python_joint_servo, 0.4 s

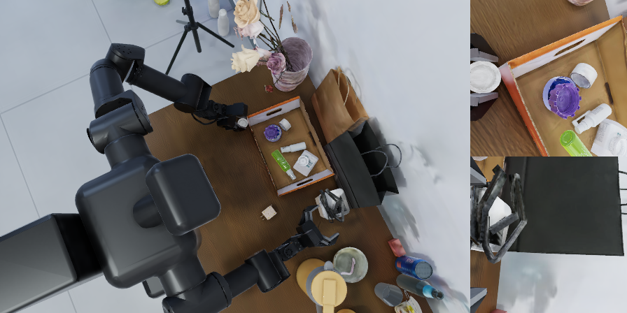R joints 21 -9 1 -107 -8 9 5, 456 -232 163, 95 14 -26, 14 -99 0, 107. L joints -1 59 -49 -105 50 21 13, 345 237 23, 53 -31 -79, -50 -86 0, 39. Camera 183 -98 1488, 5 15 -99, 90 -43 -2
right.servo_j([0.370, -0.164, 0.013, -1.865, -0.135, 0.156, 0.088])
right.gripper.move(0.107)
left.servo_j([-0.024, 1.022, -0.860, -1.825, 0.878, 0.372, 0.225])
left.gripper.move(0.039)

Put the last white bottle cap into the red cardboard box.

right.gripper.move(0.106)
left.servo_j([0.022, 1.164, -0.816, -2.030, 0.988, 0.402, 0.315])
left.gripper.move(0.000)
